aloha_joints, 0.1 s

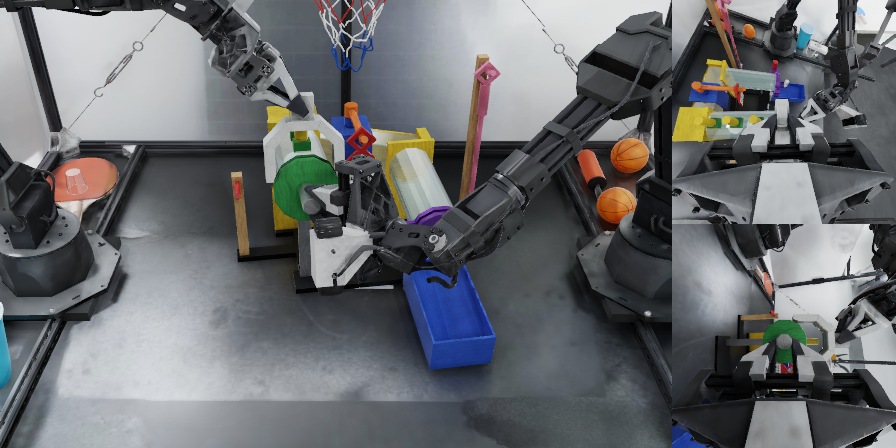R joints 33 23 8 -89 75 36, -83 48 222, 70 70 -16, 20 3 98, 22. L joints -3 -20 17 0 48 -15, -19 64 326, -4 -71 -70, -97 -15 21, 16. Camera -830 7 729, 81 1 -59, 1 -100 0
[-0.053, -0.356, 0.302, -0.008, 0.834, -0.270, 0.20, 0.569, 0.397, 0.135, -1.555, 1.316, 0.633, 0.28]

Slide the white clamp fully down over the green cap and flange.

[-0.071, -0.361, 0.345, 0.007, 0.794, -0.293, 0.00, 0.569, 0.397, 0.135, -1.555, 1.316, 0.633, 0.19]
